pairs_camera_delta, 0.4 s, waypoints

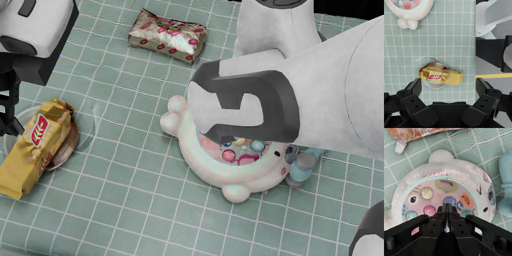R 102 -20 850, 0 43 90, 78 57 -27, 1. L -202 -38 600, 0 44 90, -26 87 -43, 85. Camera 842, 0 -43 -90

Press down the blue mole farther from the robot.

R: position x=+5 y=+6 z=+16 rotation rx=-0.2 ry=-0.1 rz=+0.5 grip=-1
